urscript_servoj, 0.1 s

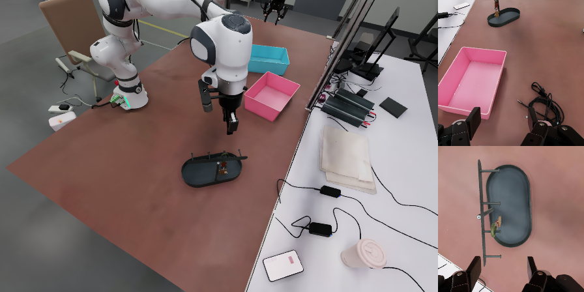R joints -5 28 -14 -74 8 102 124, 686 -702 320, 3 4 -100, -62 78 1, 62. L joints 50 23 -80 -113 -25 135 80, 557 172 369, 2 -71 -70, -100 -2 0, 61. Camera 851 -1176 851, -23 56 -80, 89 45 6
servoj([-0.0939, 0.4959, -0.2382, -1.2947, 0.1440, 1.7870, 2.1558]) # right
rq_move(75) # right
servoj([0.8741, 0.4009, -1.3910, -1.9702, -0.4430, 2.3571, 1.3931]) # left
rq_move(77) # left

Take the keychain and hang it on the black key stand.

servoj([-0.0804, 0.5078, -0.2529, -1.2863, 0.1109, 1.7710, 2.1899]) # right
rq_move(78) # right
